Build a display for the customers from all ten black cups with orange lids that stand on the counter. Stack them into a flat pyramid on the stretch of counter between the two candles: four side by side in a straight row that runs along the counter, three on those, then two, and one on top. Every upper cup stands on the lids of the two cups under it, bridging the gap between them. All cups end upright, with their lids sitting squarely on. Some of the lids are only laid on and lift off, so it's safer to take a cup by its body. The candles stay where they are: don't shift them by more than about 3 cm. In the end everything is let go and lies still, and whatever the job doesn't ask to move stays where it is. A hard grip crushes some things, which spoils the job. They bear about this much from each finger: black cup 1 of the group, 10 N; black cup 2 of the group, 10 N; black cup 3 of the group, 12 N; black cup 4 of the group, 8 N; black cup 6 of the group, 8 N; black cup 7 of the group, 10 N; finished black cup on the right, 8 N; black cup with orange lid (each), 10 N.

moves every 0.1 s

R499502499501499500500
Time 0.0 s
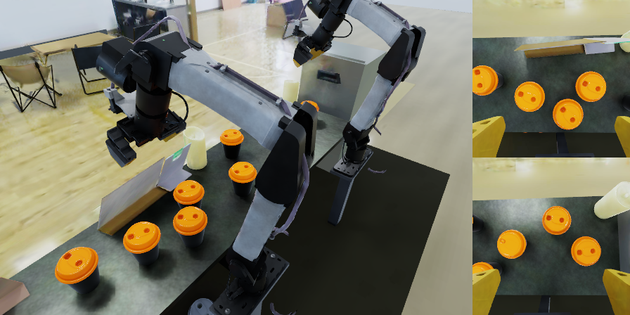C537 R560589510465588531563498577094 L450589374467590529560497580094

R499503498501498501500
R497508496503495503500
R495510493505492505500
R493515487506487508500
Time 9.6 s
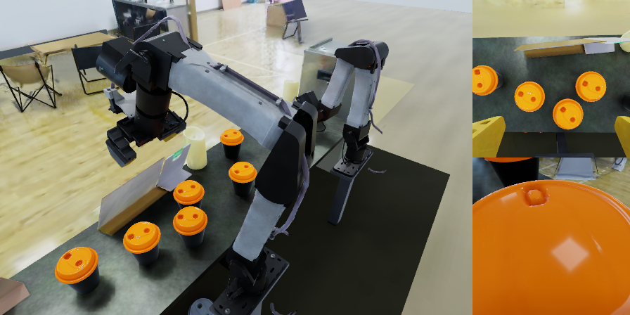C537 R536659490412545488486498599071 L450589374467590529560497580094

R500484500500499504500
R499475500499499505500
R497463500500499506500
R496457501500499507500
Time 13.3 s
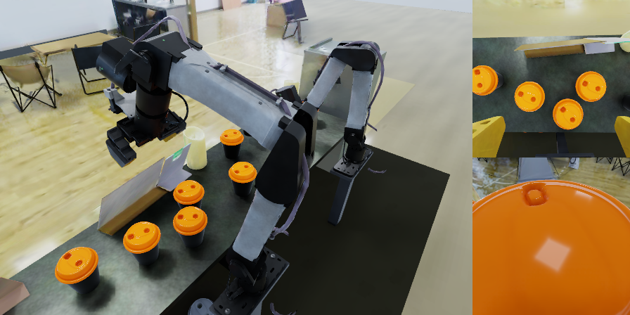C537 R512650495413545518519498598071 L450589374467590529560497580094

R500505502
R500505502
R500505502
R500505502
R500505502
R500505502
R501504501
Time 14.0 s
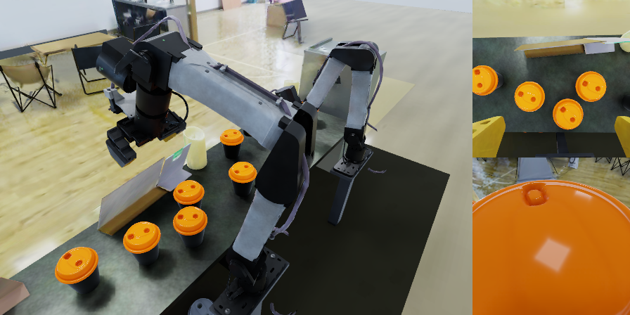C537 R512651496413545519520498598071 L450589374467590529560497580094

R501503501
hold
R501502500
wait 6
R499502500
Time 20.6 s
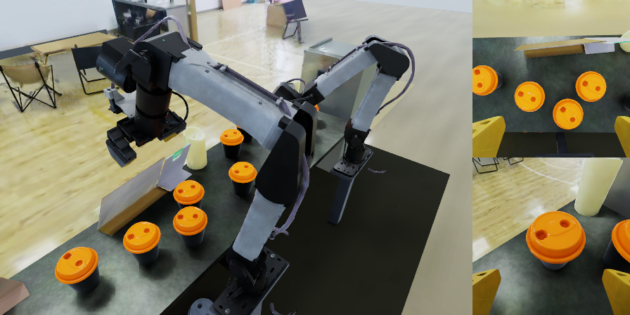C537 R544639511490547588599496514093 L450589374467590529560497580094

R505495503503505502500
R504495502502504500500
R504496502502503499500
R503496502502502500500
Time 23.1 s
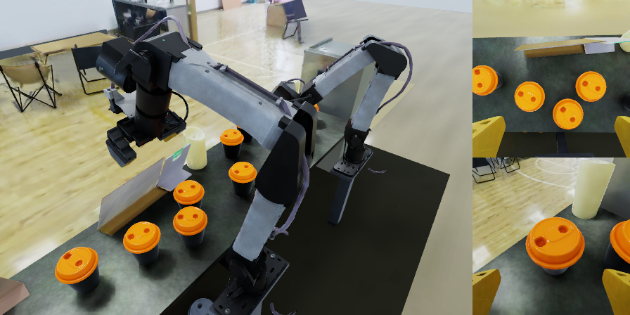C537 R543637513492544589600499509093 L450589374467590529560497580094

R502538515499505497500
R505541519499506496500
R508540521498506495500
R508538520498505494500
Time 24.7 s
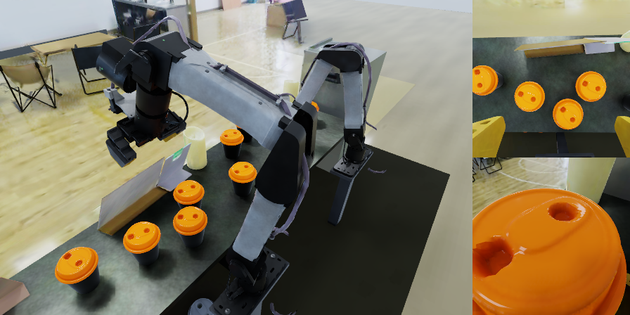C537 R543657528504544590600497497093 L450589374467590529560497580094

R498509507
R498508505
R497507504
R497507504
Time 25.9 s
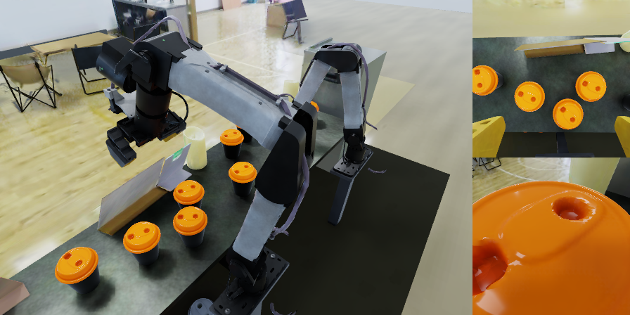C537 R543659529504545589600496498093 L450589374467590529560497580094

R499502501
hold
hold
hold
hold
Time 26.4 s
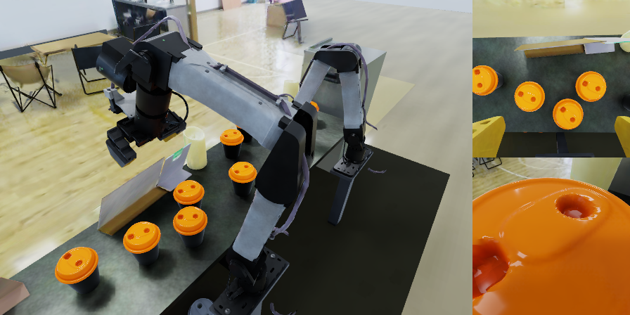C537 R543660529504546589600496498093 L450589374467590529560497580094

R500500500501500500482
R500500500501500500482
R501500499500500499491
R502501499
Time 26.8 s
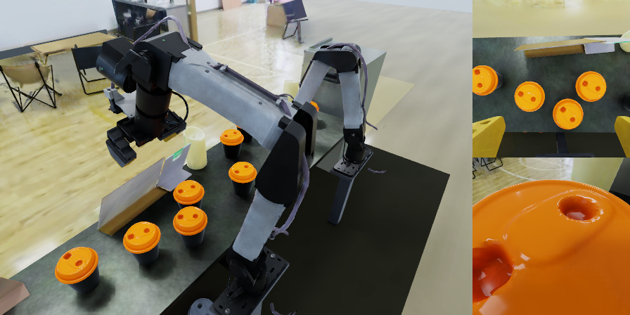C537 R542659530503545589600497498076 L450589374467590529560497580094

R502500499
R502500499
R502500499500500499493
R502500499500500499493
R502500499
R502500499
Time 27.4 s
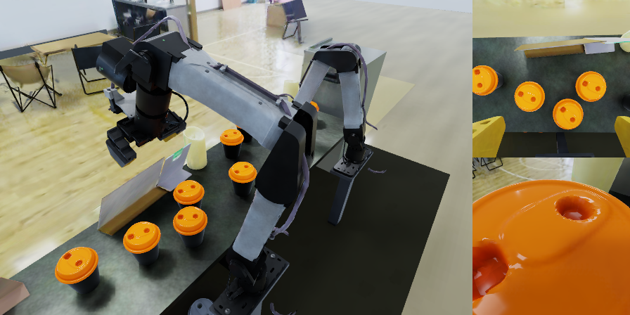C537 R542659530503545589600496498071 L450589374467590529560497580094

R502501499
R502501499
R502501499
R502500499
R502500499
R502500499
R502500499
R502500499
R502500499
R502500499
R502501499
R502500499
R502501499
R502500499
R502500499
hold
R502500499
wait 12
R500496500501501500500
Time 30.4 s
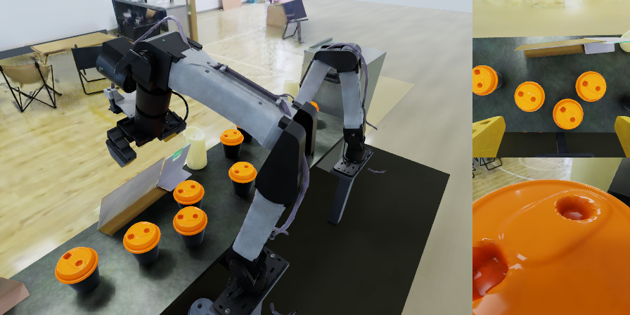C537 R543659529504545589600496498071 L450589374467590529560497580094

R500492500502501500500
R499480501504501501500
R497469502506501502500
R490454500505496503500
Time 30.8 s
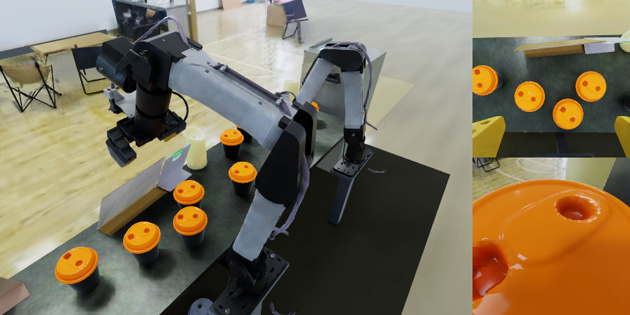C537 R545655529506543590600494497071 L450589374467590529560497580094

R484447497504492502500
R476451495503484503500
R469460493501478504500
R468474491499474502500
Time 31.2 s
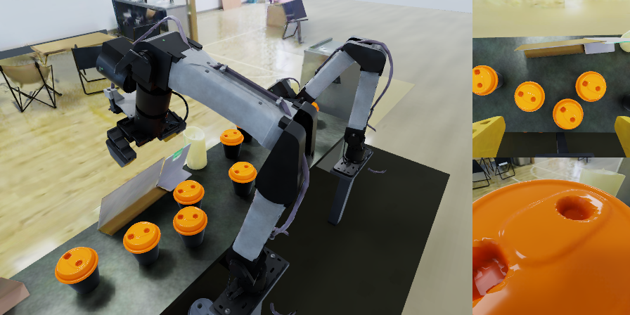C537 R541640528493540592600497508071 L450589374467590529560497580094

R472486489498471499500
R474494488498469498500
R476495489498468498500
R478496490498469499500
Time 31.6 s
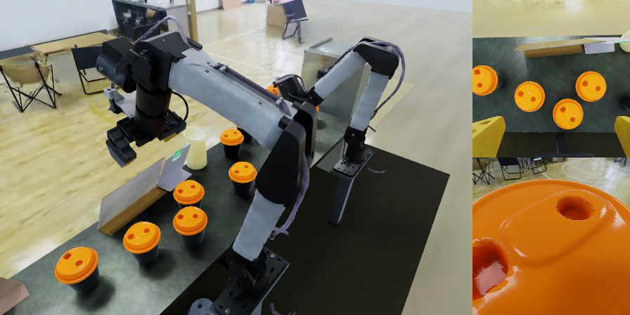C537 R537638525471541586594496534071 L450589374467590529560497580094

R478495490498468500500
R478496489498468500500
R478497488499467501500
R478497487499466502500
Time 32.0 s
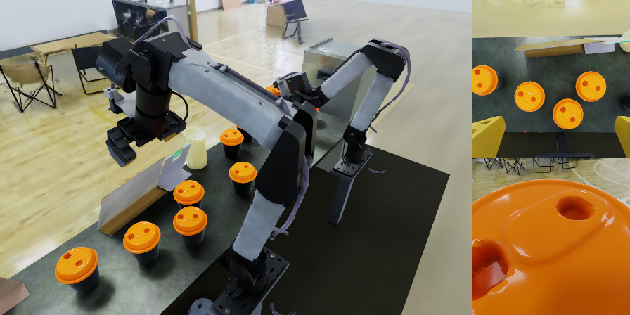C537 R536638523451544575582495557071 L450589374467590529560497580094

R479497486499466502500
R480497485499466502500
R480496484500465503500
R480498483500465503500
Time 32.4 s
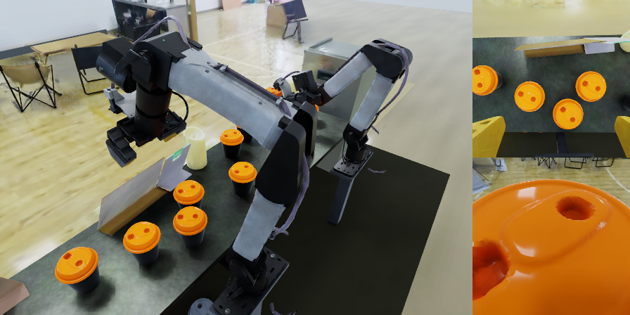C537 R535640522434547559565496576071 L450589374467590529560497580094

R481500482500464503500
R481505483500464503500
R482505484500464503500
R480504486501466504500
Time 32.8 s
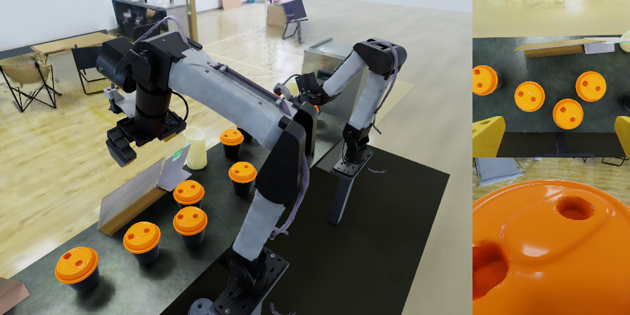C537 R534646518422550536541498591071 L450589374467590529560497580094

R479501489502467506500
R478505491503472506500
R480509493502477506500
R482505496503483506500
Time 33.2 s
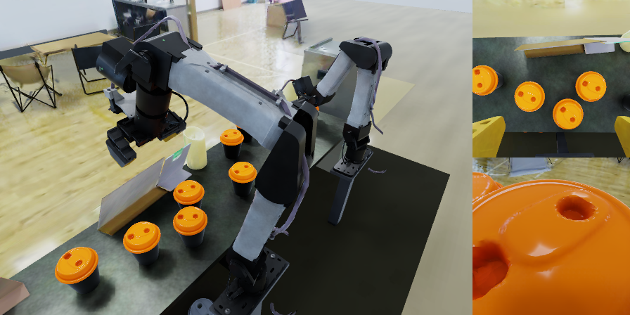C537 R532653515416551518520499598071 L450589374467590529560497580094

R484499500503488507500
R487492502503492507500
R489490503502494506500
R490489503501495505500
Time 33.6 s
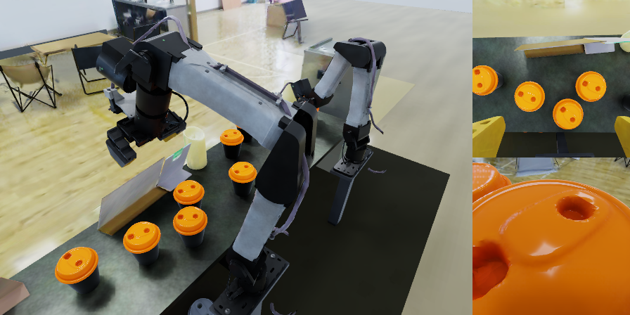C537 R530654515414550515516498599071 L450589374467590529560497580094

R490489503501495505500
R490489503501495505500
R490489503501495505500
R490489503501495505500
R490489503501495505500
R490489503501495505500
R493492501500496504500
R496496500500497503500
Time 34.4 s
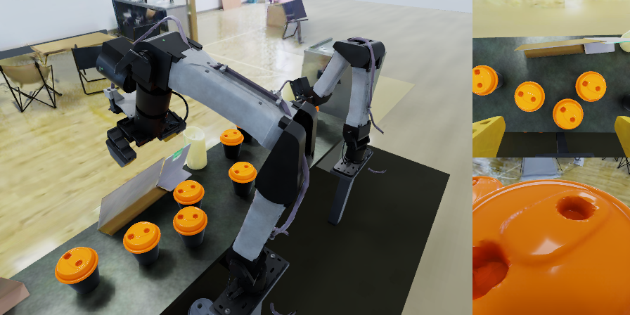C537 R528652516412547512512498599071 L450589374467590529560497580094

R498498500
R499498502
R499498502
R499498502
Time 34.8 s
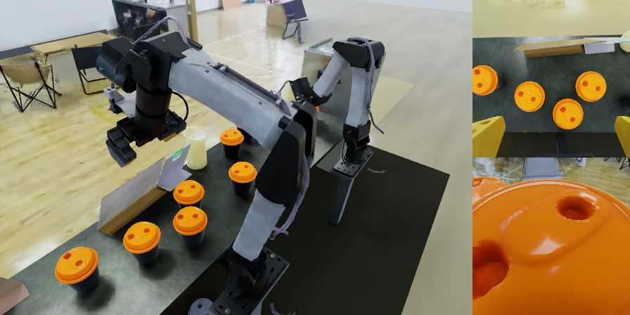C537 R528652515412546511511498599071 L450589374467590529560497580094

R499498502
R499498502
R499499502
R499498502
R499499502
R499499502
R499499502
R499498502
R499498502
R499499502
R498499502
R496500502
R492502501
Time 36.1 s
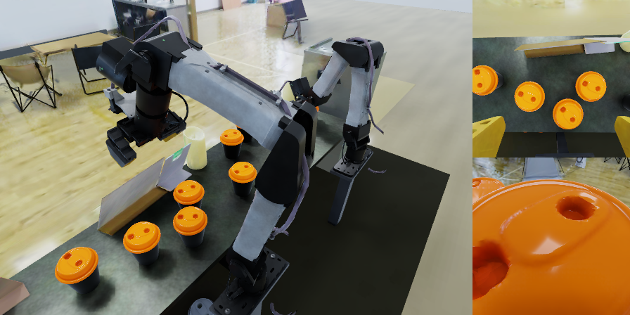C537 R528652516412545511511498599071 L450589374467590529560497580094

R487504500
R487508499
R487511498
R490511499498502499500
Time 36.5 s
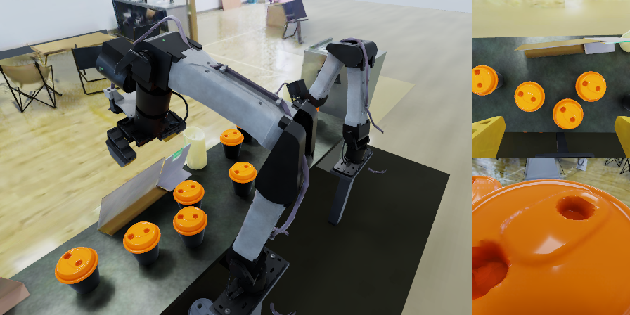C537 R524654516411544510510497599071 L450589374467590529560497580094

R493508499498503499500
R495507500499503499500
R496508500
R497511500
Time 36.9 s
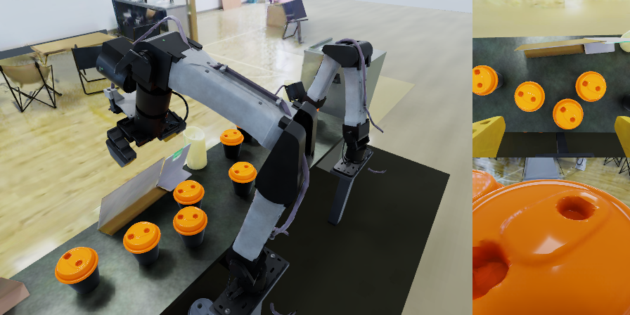C537 R523656516411544511511497599071 L450589374467590529560497580094

R497510499
R497508499
R497507499
R498505499
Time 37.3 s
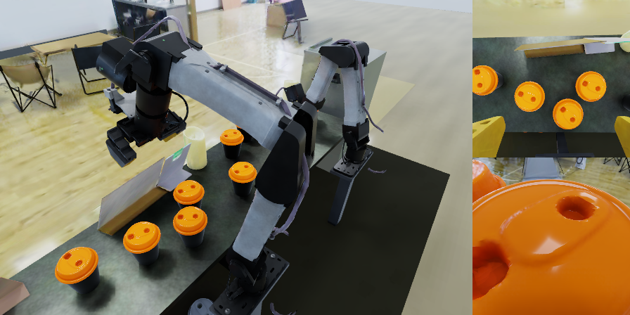C537 R523658516411545511511497599071 L450589374467590529560497580094

R498504499
R498502499
R498502499
R498502499
R498502499
R498502499
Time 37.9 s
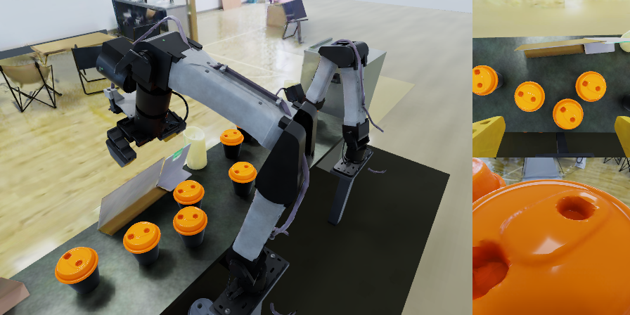C537 R523659516411545511511497599071 L450589374467590529560497580094

R499502499
hold
hold
hold
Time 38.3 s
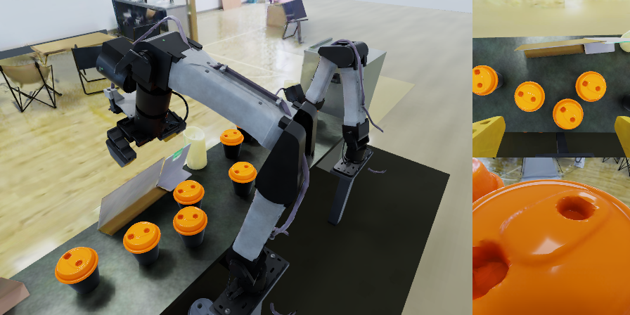C537 R522659516412545512512497599071 L450589374467590529560497580094

hold
R500501499500500500523
R500501499500500500523
R500502499499500499512
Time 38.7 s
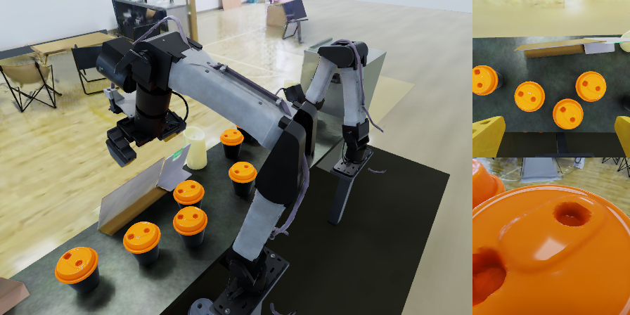C537 R522659516411545512512497599093 L450589374467590529560497580094

R501502499
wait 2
R503500499
R504499499
R508493499
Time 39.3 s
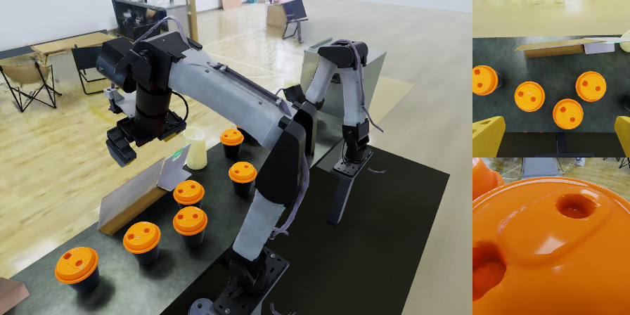C537 R522659515412546512512498599093 L450589374467590529560497580094

R513488499
R516481498
R519478498503499502500
R520479496502498502500
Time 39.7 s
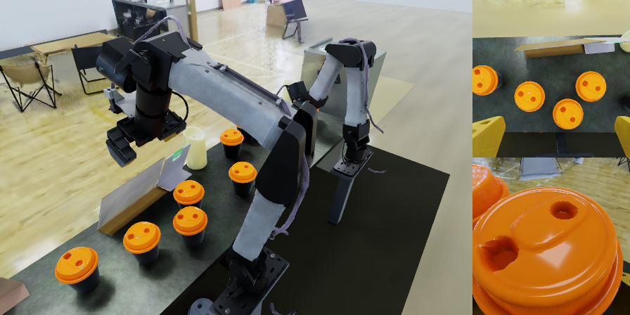C537 R526656516413547512514499599093 L450589374467590529560497580094

R520479495502498502500
R520478494502497502500
R520476494502497502500
R521473493503497502500
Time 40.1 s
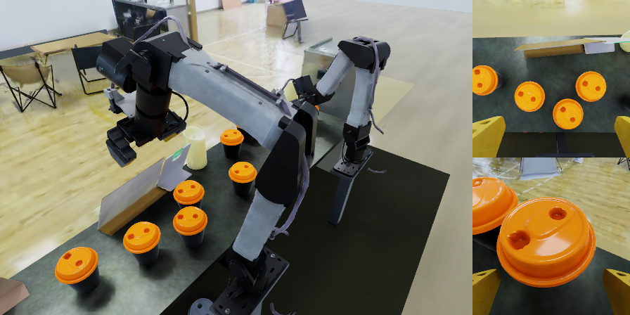C537 R532650515413548512514500599093 L450589374467590529560497580094

R522470492503497503500
R520464486503498503500
R517459479503498503500
R506456465503498503500
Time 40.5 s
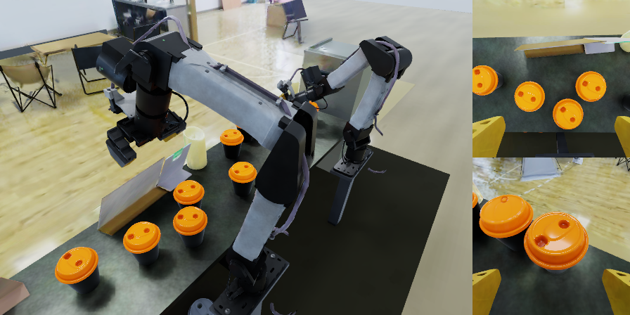C537 R538638511413547512514499599093 L450589374467590529560497580094

R496457454503499503500
R489467443
R488478441499504500500
R490490446497507498500
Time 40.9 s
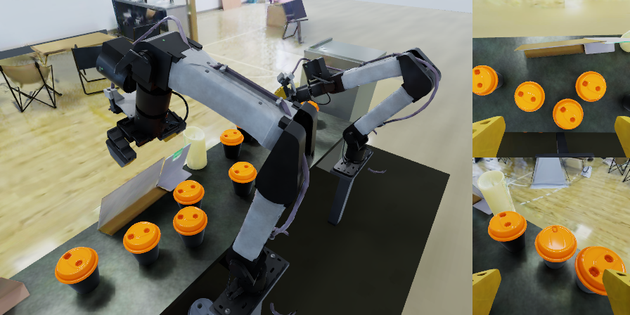C537 R532624490410543508506495600093 L450589374467590529560497580094

R491497453496510497500
R493504460497511497500
R494507462497511497500
R494510463498511497500
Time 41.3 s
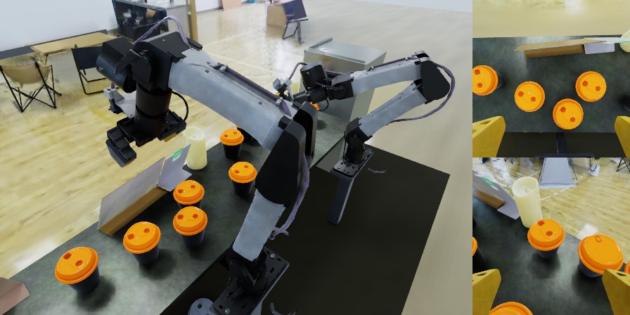C537 R527622469410544505504497600093 L450589374467590529560497580094

R494510463499511498500
R493513461500510499500
R492516459500510499500
R492521456501508499500
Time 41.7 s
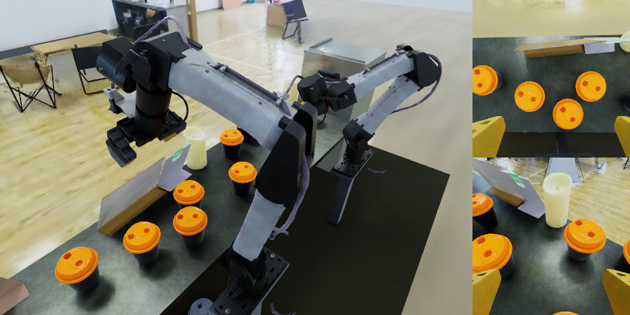C537 R523625448411546503502497600093 L450589374467590529560497580094

R492522455501508499500
R493521456501507500500
R492518457500506502500
R491509465499505504500
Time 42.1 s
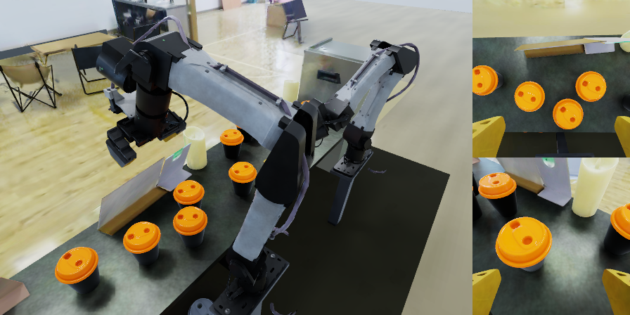C537 R522635431413549502500496600093 L450589374467590529560497580094

R492506471499504504500
R493501483499504504500
R494498489499504503500
R495494497500504503500
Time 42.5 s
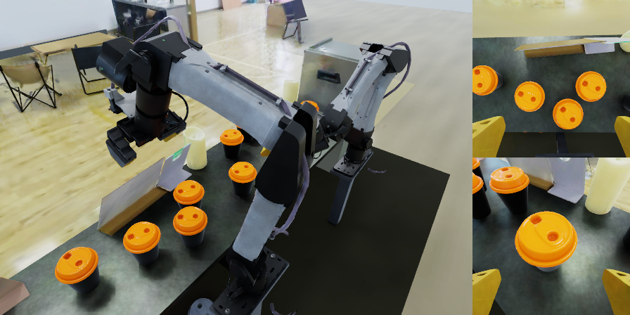C537 R521639421412548502500496600093 L450589374467590529560497580094

R496492499499503503500
R496492502499503503500
R496492501499502503500
R497493501500502503500
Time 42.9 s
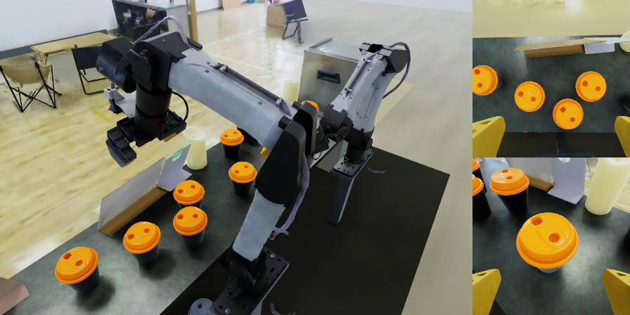C537 R520639421412547502501496600093 L450589374467590529560497580094

R497493501500502503500
R497494502500502502500
R497494502
R497494502
R497494502
R497494502
R497494502
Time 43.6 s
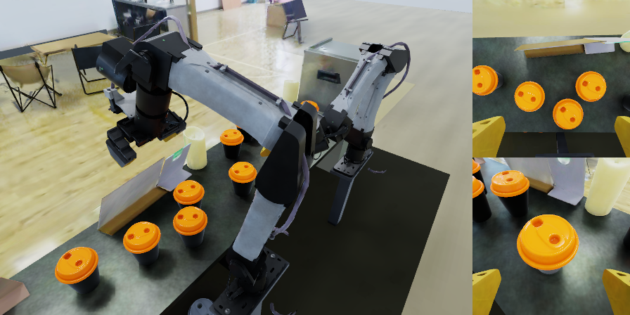C537 R520638421412547503501496600093 L450589374467590529560497580094

R498495502
R499496502
R499498502
R499498501
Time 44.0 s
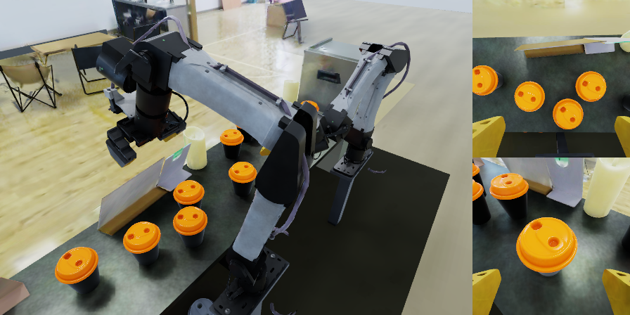C537 R520638421411546504502496600093 L450589374467590529560497580094

R499498501
R499498501
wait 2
R499503500
R499507500
R496518499
R495528498
R491540500
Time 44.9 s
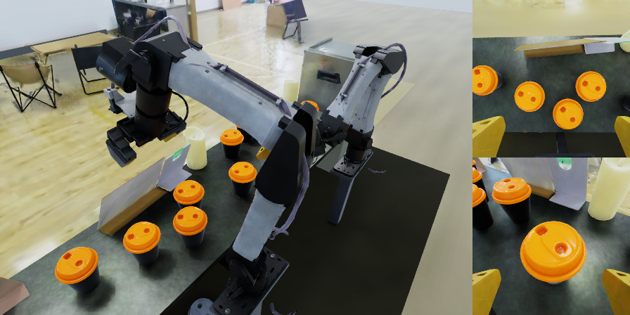C537 R517639419410543503503499600093 L450589374467590529560497580094

R490545503503500497500
R495538505503499496500
R494533506504499495500
R491526504502498497500
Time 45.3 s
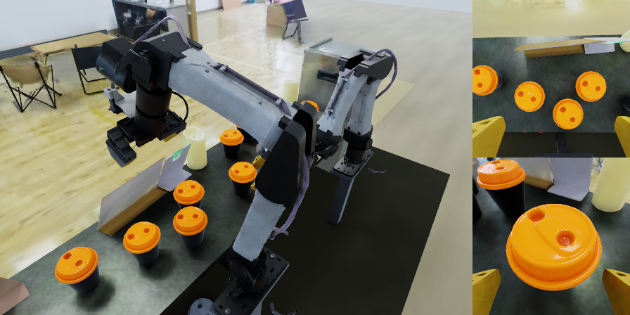C537 R512651419410544505505498600093 L450589374467590529560497580094

R488524503502498497500
R489518500502497498500
R489511499501497499500
R491510499501497499500
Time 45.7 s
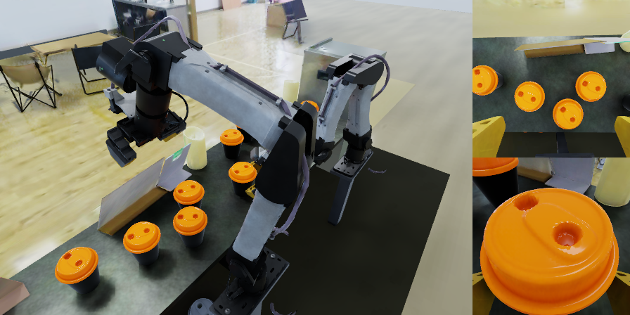C537 R508656420411544505505497600093 L450589374467590529560497580094

R492509500501497498500
R492509499501497498500
R493508500501497499500
R494509500501497499500
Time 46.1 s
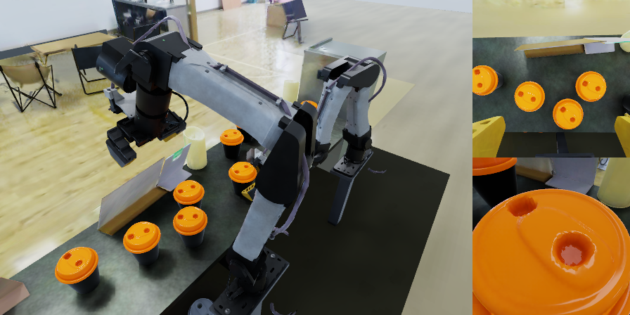C537 R506657420411544505504497600093 L450589374467590529560497580094

R494508500501497498500
R496507500
R498505499
R501506500
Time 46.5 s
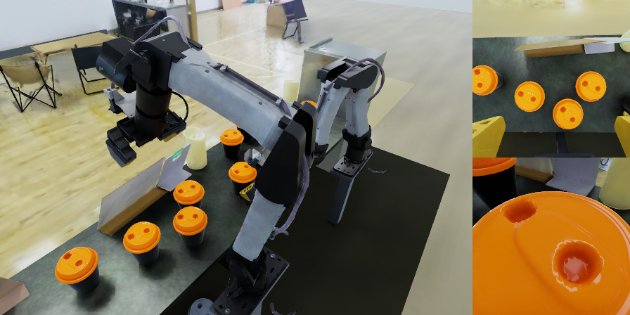C537 R504657419410544505504497600093 L450589374467590529560497580094

R501506500
R501506501
R501506501
R501506501
R501506501
R501506501
R501506500
